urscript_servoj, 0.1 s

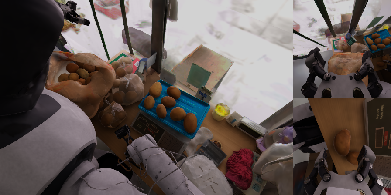R joints -26 -27 -12 -131 -41 4 53, 219 -123 69, 10 33 -94, 96 -27 0, 99. L joints 65 -22 -106 -121 11 12 -74, 460 350 489, 79 -21 -57, -26 -97 1, 120. Camera 60 -326 958, 42 33 -85, 61 -79 0
servoj([-0.4488, -0.4785, -0.2101, -2.2779, -0.7165, 0.0667, 0.9228]) # right
rq_move(45) # right
servoj([1.1312, -0.3852, -1.8540, -2.1078, 0.1894, 0.2110, -1.3000]) # left
rq_move(0) # left

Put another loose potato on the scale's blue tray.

servoj([-0.4567, -0.4855, -0.2148, -2.2665, -0.7242, 0.0696, 0.9122]) # right
rq_move(44) # right
